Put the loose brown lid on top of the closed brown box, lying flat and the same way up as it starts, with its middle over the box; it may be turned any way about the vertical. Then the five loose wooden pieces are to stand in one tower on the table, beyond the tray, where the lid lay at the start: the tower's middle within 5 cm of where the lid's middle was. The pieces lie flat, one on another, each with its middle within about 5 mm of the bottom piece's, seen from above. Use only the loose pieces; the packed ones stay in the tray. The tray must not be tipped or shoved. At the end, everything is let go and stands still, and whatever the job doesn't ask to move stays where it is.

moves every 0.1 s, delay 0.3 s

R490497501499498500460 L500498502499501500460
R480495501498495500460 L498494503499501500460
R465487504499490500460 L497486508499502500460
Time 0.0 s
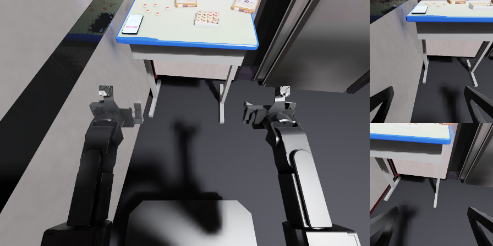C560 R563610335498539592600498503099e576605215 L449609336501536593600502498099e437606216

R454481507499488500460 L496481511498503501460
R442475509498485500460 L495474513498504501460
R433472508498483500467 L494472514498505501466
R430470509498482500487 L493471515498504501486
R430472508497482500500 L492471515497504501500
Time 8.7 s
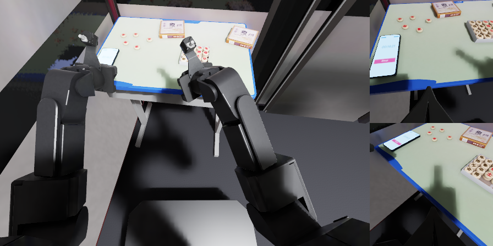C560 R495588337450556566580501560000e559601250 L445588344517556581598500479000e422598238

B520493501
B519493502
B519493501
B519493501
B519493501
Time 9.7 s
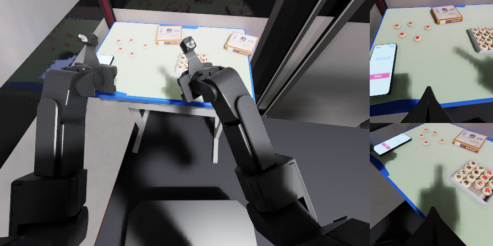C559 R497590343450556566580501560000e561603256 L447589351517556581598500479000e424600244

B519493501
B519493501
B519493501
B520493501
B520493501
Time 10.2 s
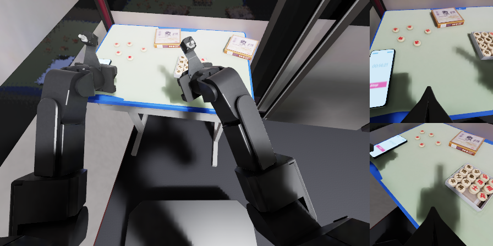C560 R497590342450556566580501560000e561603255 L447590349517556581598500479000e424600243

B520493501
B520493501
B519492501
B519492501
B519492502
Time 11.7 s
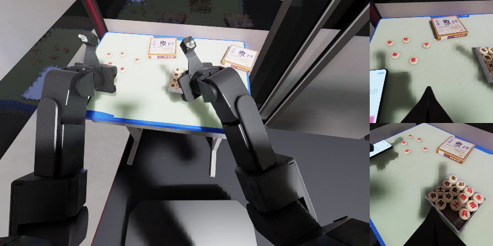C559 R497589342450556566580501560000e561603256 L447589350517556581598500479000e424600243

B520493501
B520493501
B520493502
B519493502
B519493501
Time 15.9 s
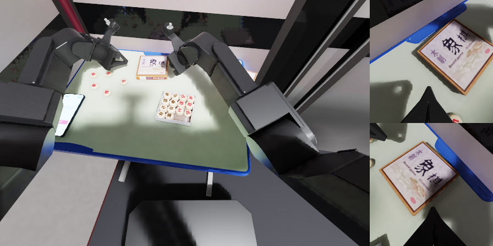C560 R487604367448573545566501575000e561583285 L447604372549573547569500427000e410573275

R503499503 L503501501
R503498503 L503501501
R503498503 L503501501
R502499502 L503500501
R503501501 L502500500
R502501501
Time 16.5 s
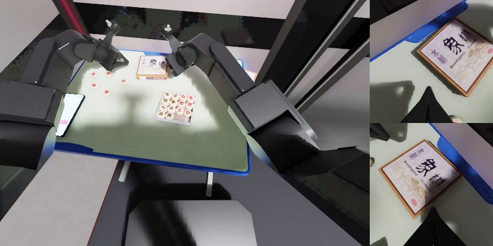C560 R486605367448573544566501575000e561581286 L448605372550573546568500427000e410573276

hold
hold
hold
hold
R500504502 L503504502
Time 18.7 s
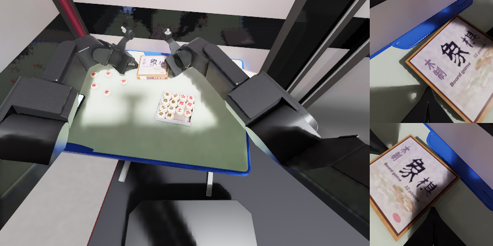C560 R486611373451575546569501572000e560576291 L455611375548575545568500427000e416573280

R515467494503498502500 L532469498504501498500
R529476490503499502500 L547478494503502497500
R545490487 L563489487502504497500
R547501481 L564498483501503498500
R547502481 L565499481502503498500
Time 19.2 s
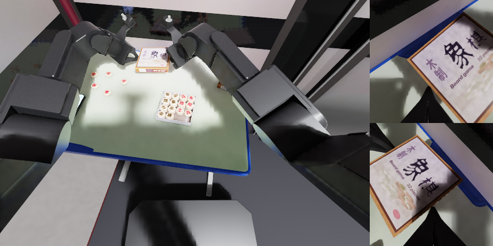C560 R488601371451575544567501574000e563575292 L457603375546576545570501428000e416573280

R547499483 L564497482502503498500
R546497483 L563497482501503498500
R546498483 L563497482501503498500
R546499482 L563499481501503499500
R547500483 L563499480500503499500
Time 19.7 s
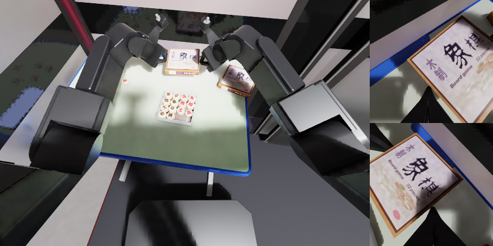C560 R517600365451574545568500573000e586579282 L487600370548575546569500428000e432582279

R547500483 L564498480500503498500
R546500483 L563498480500503498500
R541501484 L557499481500503498500
R535502486 L551500483500502498500
R524504489 L540503486e515498502
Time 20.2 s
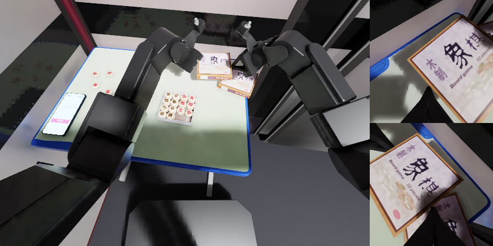C560 R541599360451574545568500573000e603578272 L511600364547575546569501428000e447587279

R519507490 L534506487e508497504
R505511492 L519510491500503501500
R495514494 L510509496
R491511495 L507505497
R490508495 L507502496e498499502
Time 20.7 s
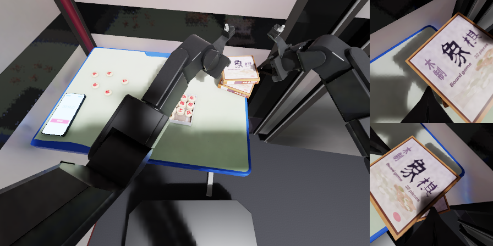C560 R562600356452574547569499573000e616574263 L532601358548574546569501427000e458587280

R490506495 L506501496e498499502
R490506495 L505500497
R489505495 L504498498
R489505495 L504498498
R489504496 L504498498
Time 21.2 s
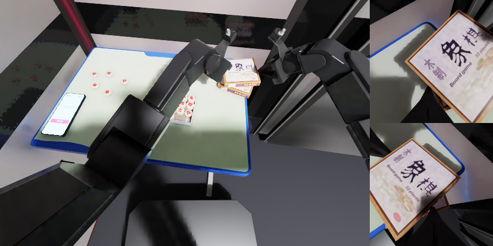C560 R563601355452574547569499572000e616574262 L533604358548575546569501427000e457587280

R489501497 L504498499
R490500498 L503498499
R490499499 L504498499
R491499499 L504498498
R491499499 L504498498
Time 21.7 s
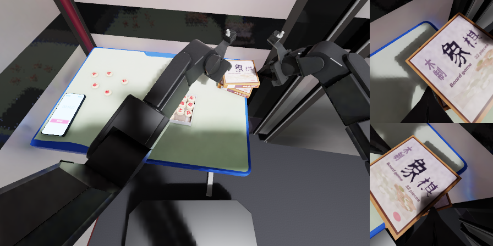C560 R563603355452574546569500572000e616575261 L533604358548575546568500427000e457587280

R491499499 L504498498
R491499499 L504498498
R491499499 L504498498
R491499499 L504498498
R491499499 L504498498
R491499499 L504498498
R491499499 L504498498
R493504500 L506503499
R495510501 L508509500
R496512500 L509511499
R496511499 L508509498e498496505
R502507500 L501504497e492496504
R507503499 L493502497
R515501499 L486500497
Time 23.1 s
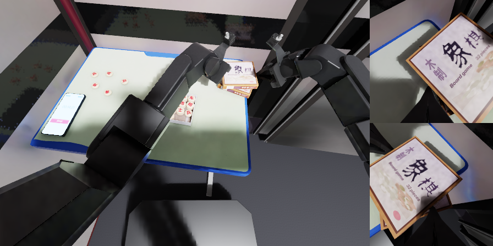C560 R563605355451574547569499573000e616575261 L533606359548574546569500428000e457586280

R524500499 L480498499
R526498500 L481499499
R528497501499503498500 L481501501
R522498502499503498500 L484504502e487500499
R520500503499504498500 L486505503e489500500
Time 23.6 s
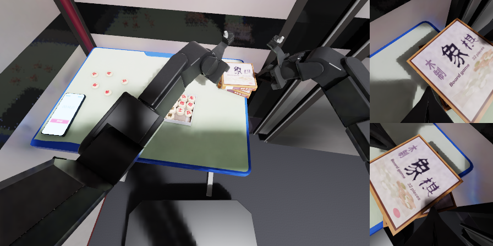C560 R563605354447572545565501576000e616575261 L532604358551573545566501425000e453585282

R518500503499503498500 L486506503
R518500503499503498500 L489504503
R518500503499504498500 L490504503
R518499503500504498500 L491504503
R514499502 L494503501
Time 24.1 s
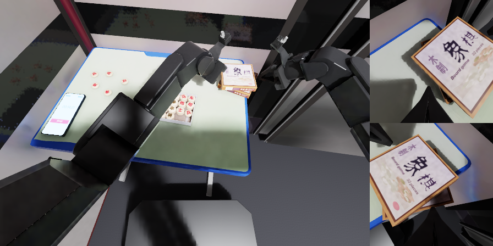C560 R565605353447572544565501576000e617574260 L530604357551574545566500425000e451585281

R508500502 L497501501
R503500501
hold
hold
hold
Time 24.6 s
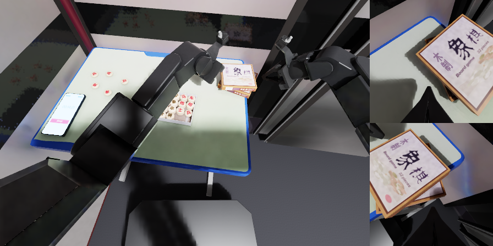C560 R569605354449573545567500575000e619573260 L528605358550574545567500426000e449585281

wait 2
R501491500 L500492500
R501482500 L500483500
R496474488508499508500 L489477500501498499500
R492473475515499514500 L478473501502495498500
R494492459513499514500 L457484501502488498540
R492503455511498514500 L445495498502482498540
R492500467509498510500 L440507493501480500534
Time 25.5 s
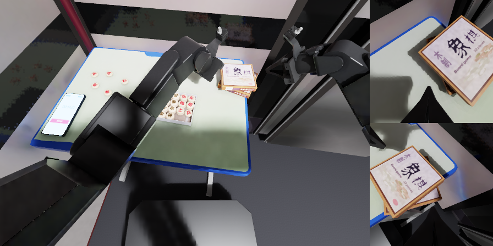C560 R569597353445565552568499574000e621573256 L525600357548575545569500427000e448585280

R495499476506499506500 L442505492501481499513
R496497489504499504500 L443499495502481498500
R497500494 L441499495501480499500
R498503497 L440503494501480500500
R499503498 L441503495501480499500
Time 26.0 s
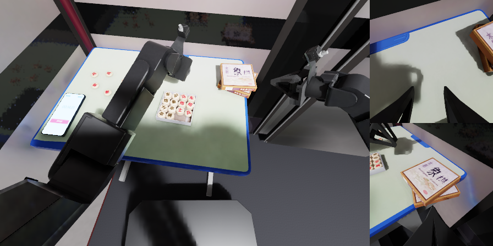C560 R567595338433544560567501574000e624578238 L497599357531574560588501453041e437591270

R499503498 L441504494501480499500
R499503498 L440503495501479500500
R499503498 L444504495500488500500
R499503498 L450505496500497499500
R499502498 L456511500
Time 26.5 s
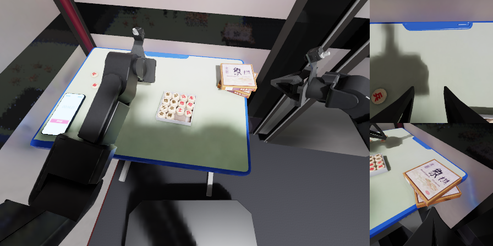C560 R567595338433543560567500574000e624578237 L467600355507572569599501489041e428595259

L469518503
L488521503
L493521502497499500500
L496513501
L498508500
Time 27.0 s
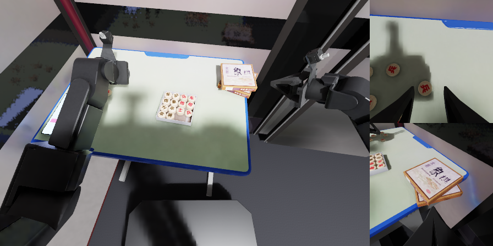C560 R567596337433544560567501574000e624578237 L447602355503571571600501495041e418594252

L500505499
L500505499
L500504499
L500504499
L500502500
hold
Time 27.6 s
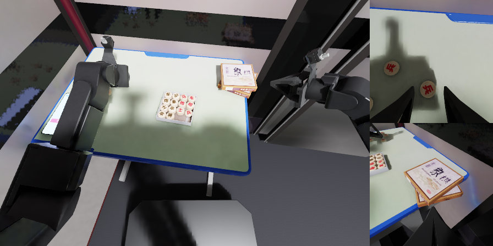C560 R567595337433544560567501575000e624578236 L446606355502572570600501496041e418594252

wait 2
L501505502
L501510503
L500515503
L501516503
L502514502
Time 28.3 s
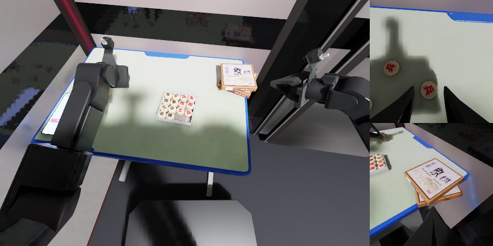C560 R567595337433544560567501575000e624578236 L446607356502572570600501496041e418594252

L503510501
L504506500499501499477
L504505500499501500477
L501504500499500500487
L501504499499499500495
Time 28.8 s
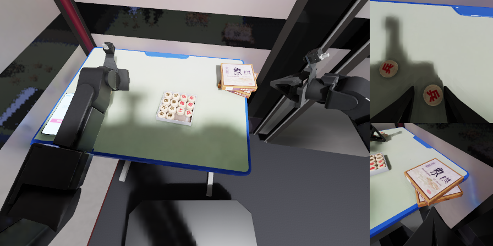C560 R567595337433544560567501575000e624578236 L445611357503572570600501495036e419595252

L500504500499499501495
L501504499499500500495
L500494500499500500505
L500484500
L514477508501502500500
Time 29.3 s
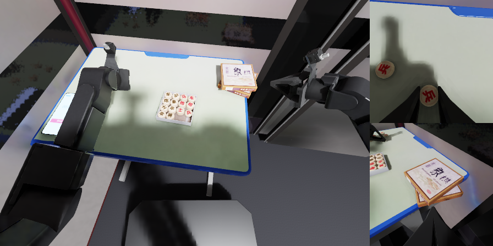C560 R567595337433544560567501575000e624578236 L445612357503571570600500495024e419595252

L527471517503504500500
L544473528504505500500
L554482532503506500500
L548497527501505499500
L535501523
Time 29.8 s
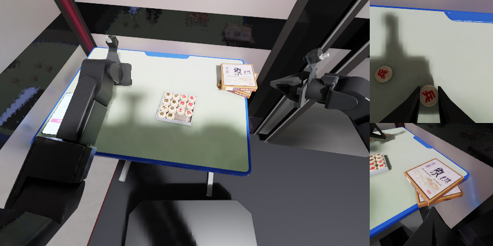C560 R567595337433544560567501575000e624578236 L450606360504573568600500494024e421593257

L518504516
L511504512
L504500507
L503496504
L504491503
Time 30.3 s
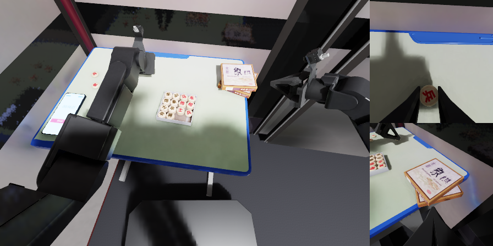C560 R567595337433544560567501575000e624578236 L466607371508573568599499489024e432591268

L504490503
L504490504
L504490503
L503492503
L503496501
L502497501
L502497501
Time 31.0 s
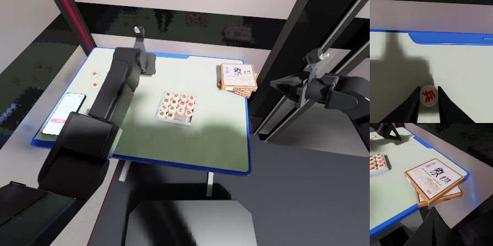C560 R567595337433544560567501575000e624578236 L466608372507573568599500490024e433591269

L501498501
hold
hold
hold
L502504504
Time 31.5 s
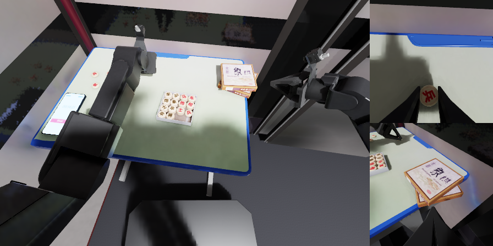C560 R567595337433544560567501575000e624578236 L467607372507572569599500489024e433591270

L504507508
L504511508
L501516506
L499516503
L499512502
L499507501
L499505501
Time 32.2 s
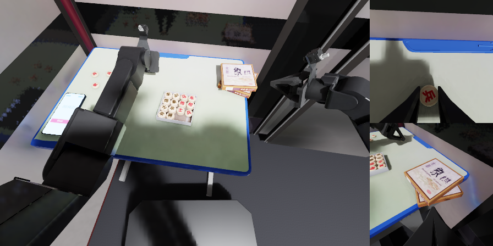C560 R567595337433544560567501575000e624578236 L469609375508571570599500489024e435590271

L498504500
L498504500
L498504499
L499505499
L499504500
L499503500
hold
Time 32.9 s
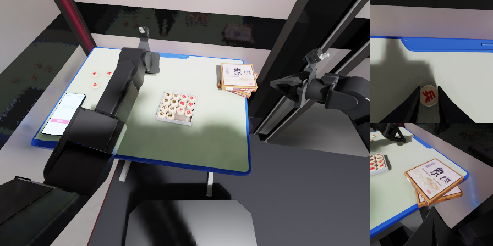C560 R567595337433544560567501575000e624578236 L469610376508571570599500489024e435590272

hold
hold
L500500500500500500519
L500500500500500500519
L500500500500500500513
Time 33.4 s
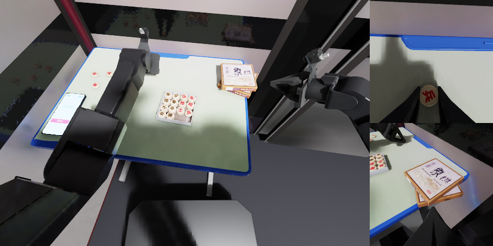C560 R567595337433544560567501575000e624578236 L469611376507572569599500489024e435590272

hold
hold
hold
hold
L500492500
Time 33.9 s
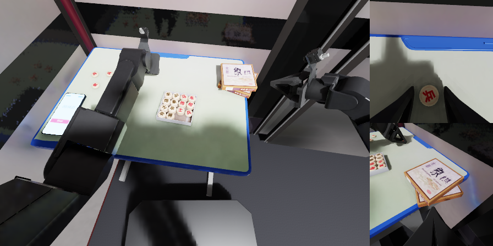C560 R567595337433544560567501575000e624578236 L469611376507572569599500489042e435590272

L500484500
L491476498501496500500
L481471496502492500500
L465479490502488500500
L447488486502485501500
L436496481501483501500
L438502479500483501500
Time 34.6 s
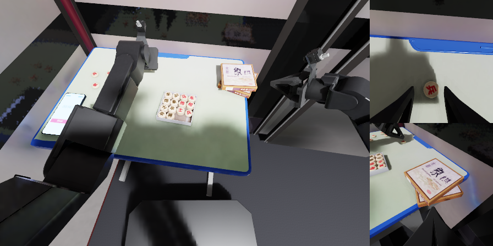C560 R567595337433544560567501575000e624578236 L466604374503573568600500496042e434590272

L445500481500486500500
L449498483500489500500
L458506490501493501500
L469515495501497501500
L483519497
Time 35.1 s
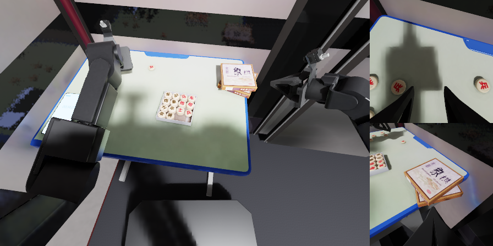C560 R567595337433544560567501575000e624578236 L441601367486573567598500521042e427592265

L486519497497498500500
L489512498
L491507497
L492503498
L493503498
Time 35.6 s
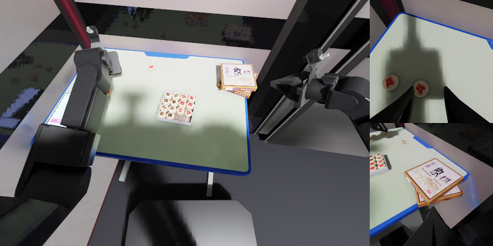C560 R567595337433544560567501575000e624578236 L433605366483571568597500524042e423592261

L493503498
L493503497
L494503497
L495503498
L499502499
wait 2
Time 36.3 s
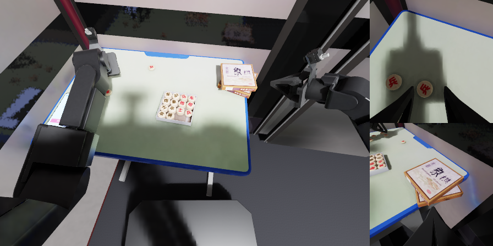C560 R567595337433544560567501575000e624578236 L431606366482572567597501526042e423592261

L498506501
L496511502
L495516502
L495517502
L496513501
L498510501
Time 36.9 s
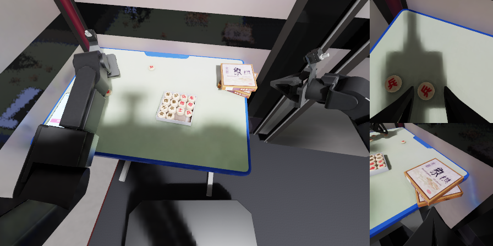C560 R567595337433544560567501575000e624578236 L430608366482572567597500525042e423592261

L499505501500500500477
L500504500499500500477
L499504499499499500487
L499504499499499500495
L500504499499500500495
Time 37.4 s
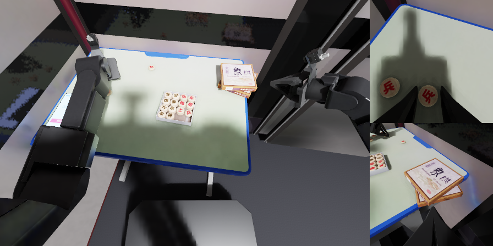C560 R567595337433544560567501575000e624578236 L429611367482571568597501525028e423592260

L500504499499500500495
L500494499499500500505
L500484499
L514475501501506500500
L528468504503512500500
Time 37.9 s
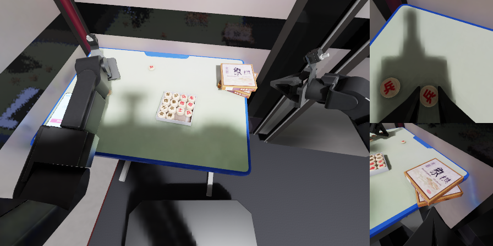C560 R567595337433544560567501575000e624578236 L429611367482572567597501525024e423592261

L550468506504518500500
L566471508504521501500
L569476506504521500500
L571479506504520498500
L556485506503512499500
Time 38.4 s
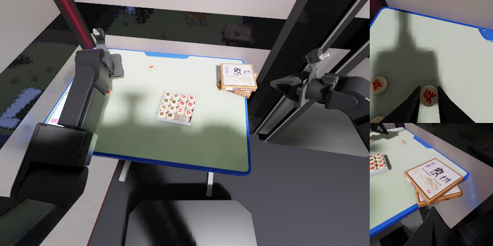C560 R567595337433544560567501575000e624578236 L439606366492575566599501510024e423591262

L545489509503504499500
L530495510502502500500
L519501509
L507499507
L504496504
